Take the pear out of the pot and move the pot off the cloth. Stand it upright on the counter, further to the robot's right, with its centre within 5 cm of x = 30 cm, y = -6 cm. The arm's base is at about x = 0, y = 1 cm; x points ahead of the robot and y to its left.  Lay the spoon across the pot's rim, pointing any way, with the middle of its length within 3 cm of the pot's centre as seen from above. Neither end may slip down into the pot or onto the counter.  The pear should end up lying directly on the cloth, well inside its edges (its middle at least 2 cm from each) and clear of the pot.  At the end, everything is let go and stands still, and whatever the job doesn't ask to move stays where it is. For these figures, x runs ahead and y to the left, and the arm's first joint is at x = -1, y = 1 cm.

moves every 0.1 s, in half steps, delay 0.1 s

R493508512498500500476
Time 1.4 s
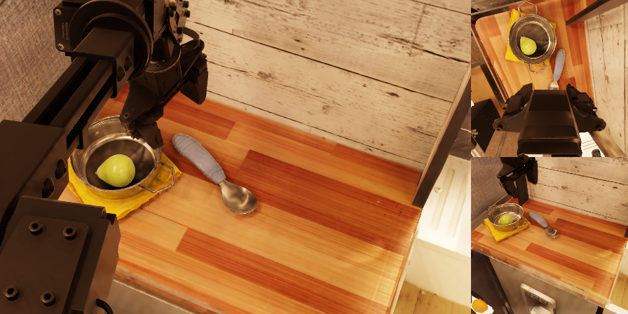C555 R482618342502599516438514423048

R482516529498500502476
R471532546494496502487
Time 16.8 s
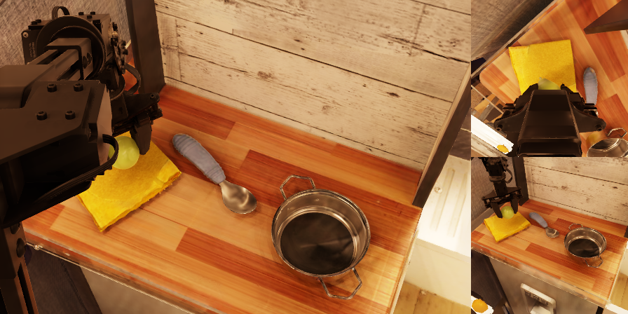C555 R467641347502600499413501451031

R488530503
R490522501
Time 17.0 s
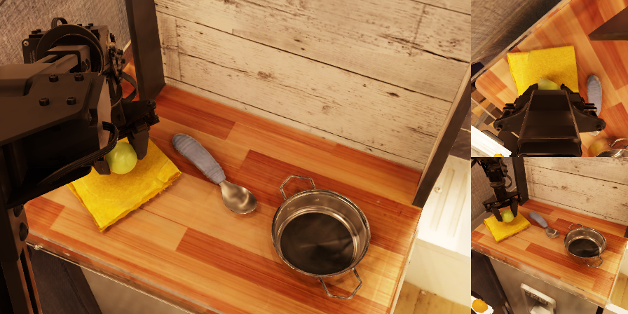C555 R466645348502600500413502451031

R490510503
R490504499
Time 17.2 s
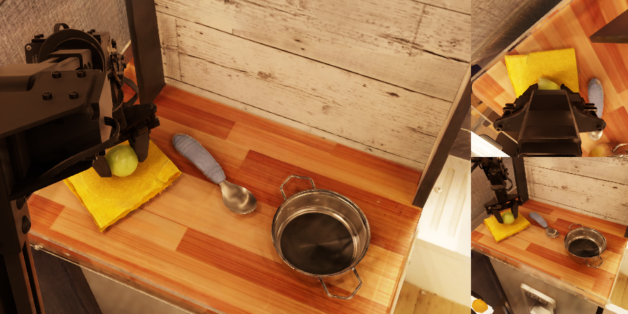C555 R466647349502600500413502451031

R490500501
R490500501
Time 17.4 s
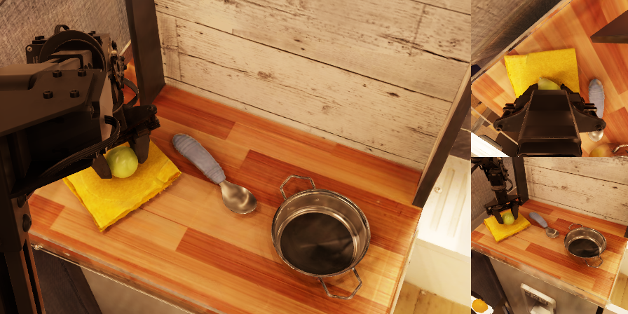C555 R466647349502600500413502451031

R490500501
R490500501
R492500501
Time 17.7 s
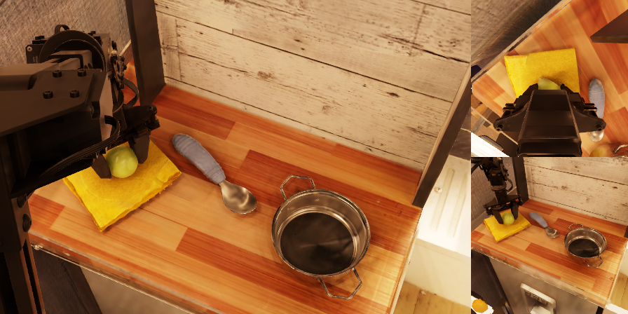C555 R466647349502600500413502451031

R494500502
R496500500
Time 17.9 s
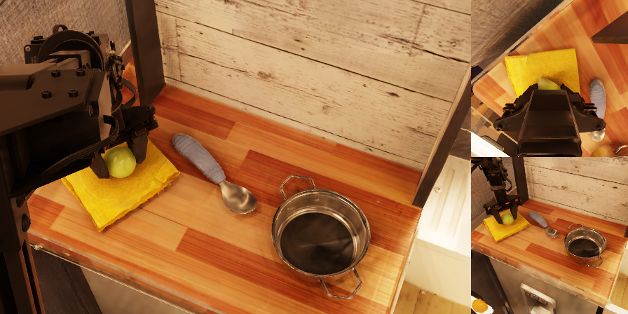C555 R465647349502600500413501451031

hold
hold
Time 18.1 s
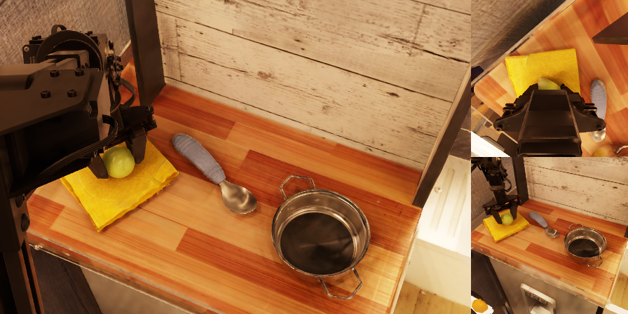C555 R465647349501600500413501451031

hold
hold
R500500500500498500514
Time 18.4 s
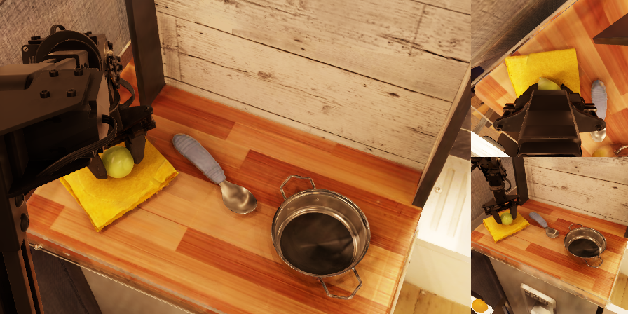C555 R465647349501600500413501451031

R500500500500498500514
R500500500500500500510
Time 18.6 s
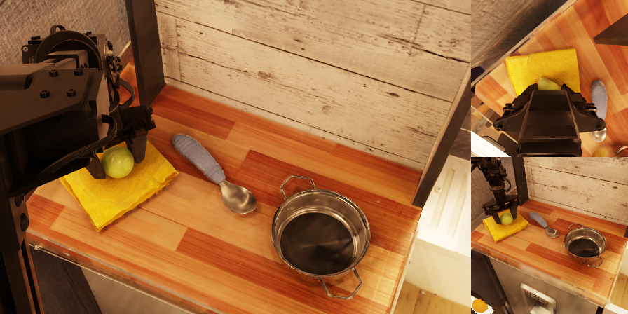C555 R465647349501600500413501451034

hold
hold
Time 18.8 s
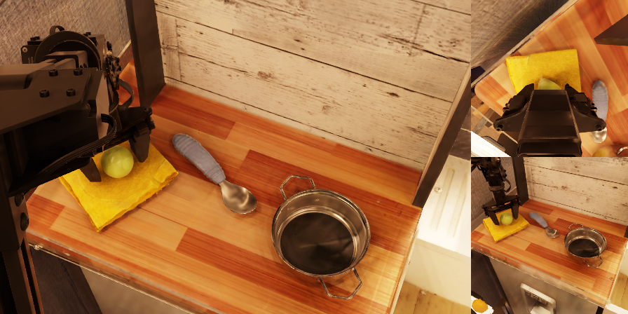C555 R464647348501600500413501451044

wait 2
R504482502
R504464502
R516440503498498502500
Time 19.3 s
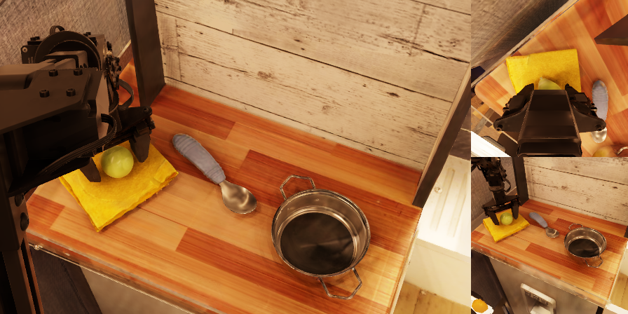C555 R464647348501600499413501451044

R525416510500494504500
R559434516501488510500
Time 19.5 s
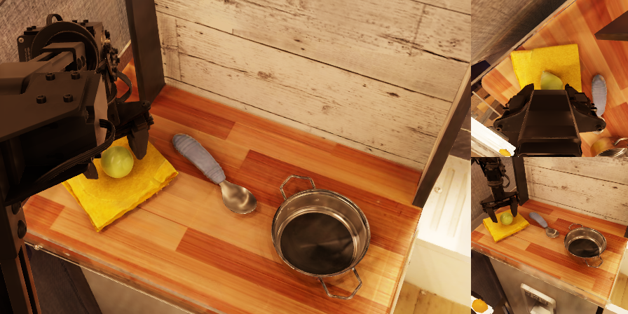C555 R465642347501600496414499450044

R595462515497486514500
R614488508491490513500
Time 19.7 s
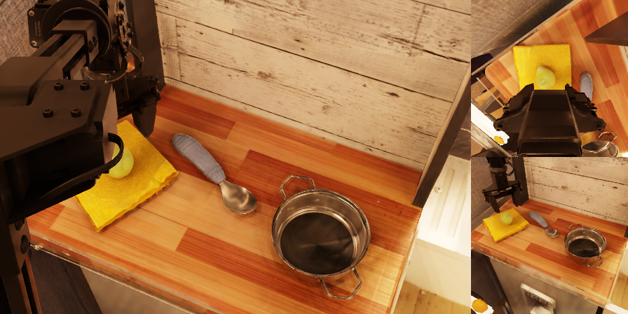C555 R469636349497600496418495443044

R614500508491490513500
R586522502491492511500
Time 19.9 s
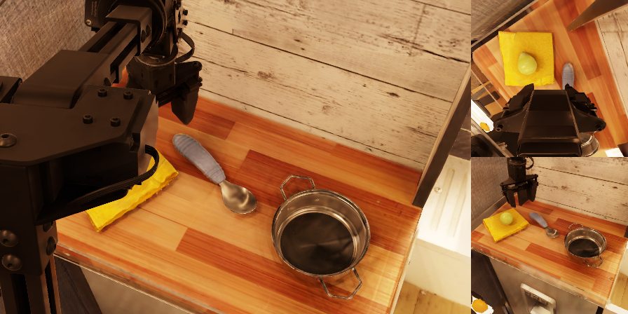C555 R480634350492599493422490438044

R564534499493498508500
R532534494494500504500
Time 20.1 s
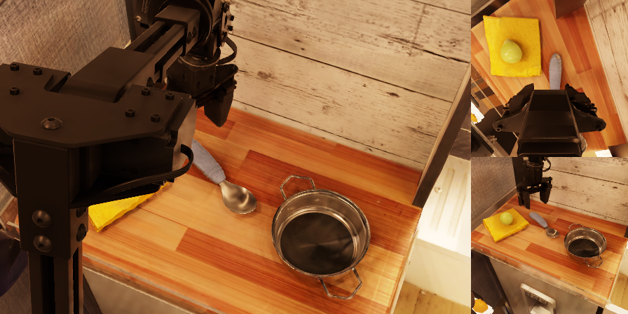C555 R487637351489599491424486436044

R510530495
R502516498
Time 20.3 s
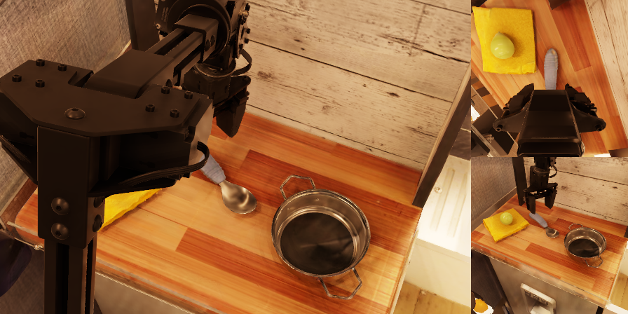C555 R489640350488599488424483437044

R504506498
R504502498
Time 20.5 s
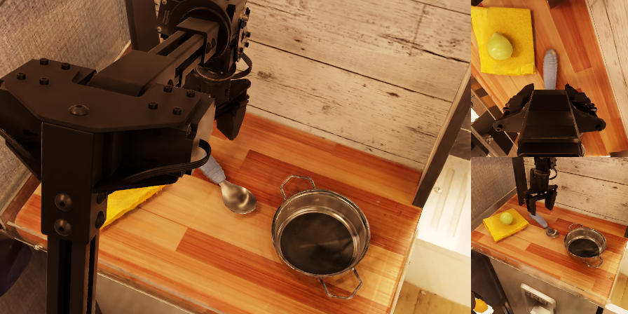C555 R489641350488599488424483437044

R504500498
R504500498
R504502498
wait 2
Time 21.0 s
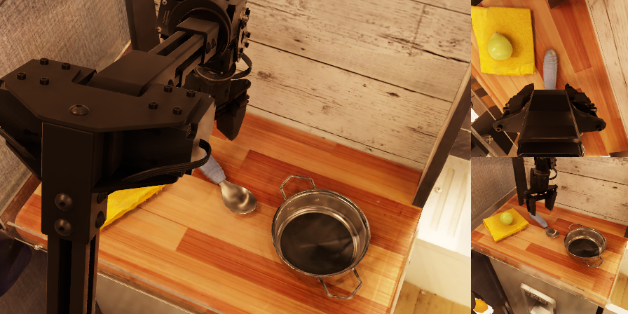C555 R489641350488599488425483437044

hold
R500516496500500502490
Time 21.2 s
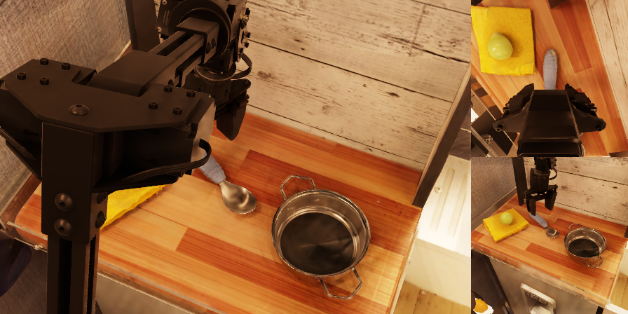C555 R489641350488599488425483436044

R498532494500500502490
R495538492498500500494
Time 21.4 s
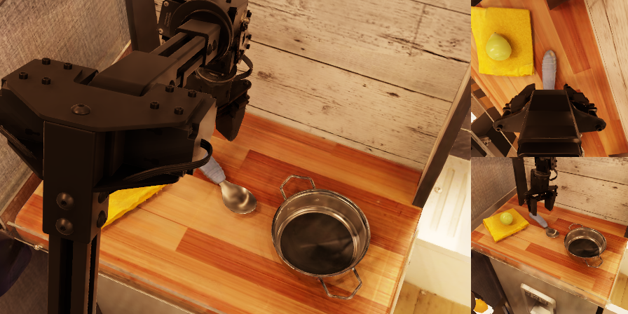C555 R489642351488599489425484436038

R493536491
R492528495
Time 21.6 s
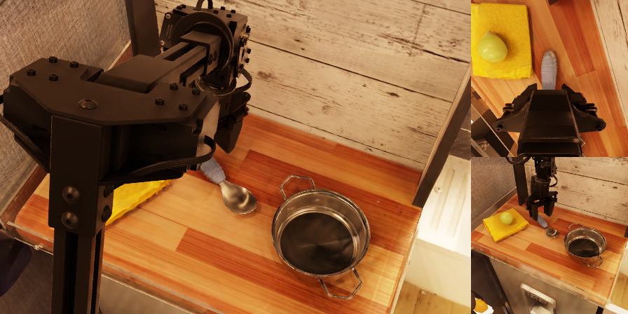C555 R489645350488599489425483436035

R492522495
R492512497
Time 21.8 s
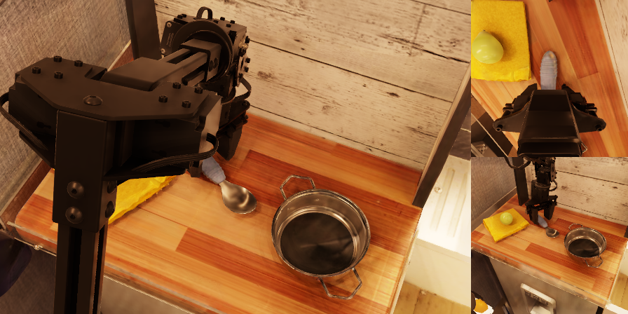C555 R489649349488599489424483437035

R494504500
R496502500
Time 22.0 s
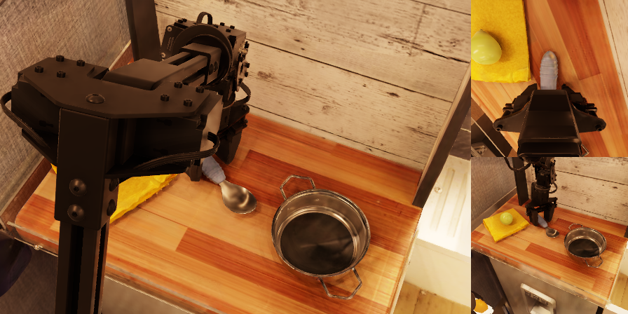C555 R489650349488599488424483437035

R496502500
R496500500
R496502500
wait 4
R498500500500500500475
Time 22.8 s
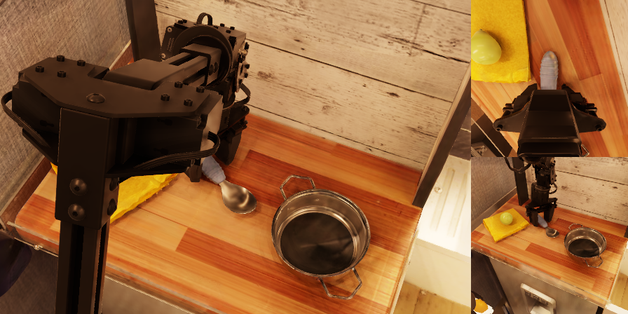C555 R489650349488599488424483437035

R500500500500500500475
R498500500500500500487
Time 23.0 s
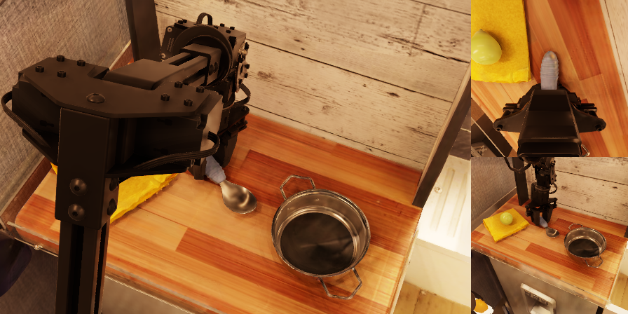C555 R489650349488599488424483437022

R500500500500500500489
R500500500500500500489
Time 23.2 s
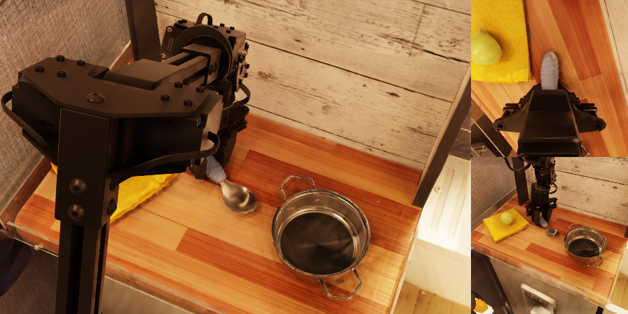C555 R489650349488599488424483437021

R500500500500500500489
hold
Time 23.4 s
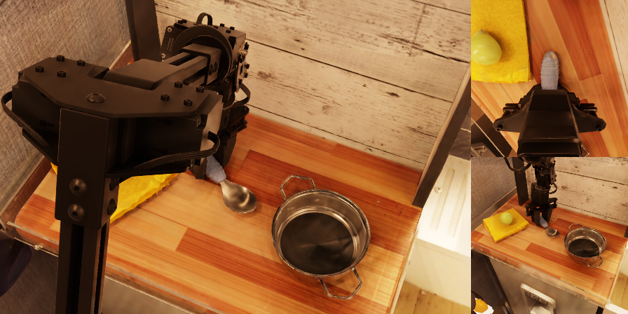C555 R489650349488599488424483437021

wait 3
R500480500
R500462502
R508432499
R516406497
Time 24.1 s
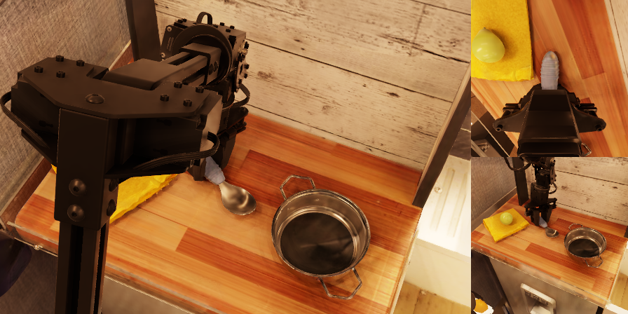C555 R488648348486598485425480437021

R550422477506500498490
R577452457506502498490
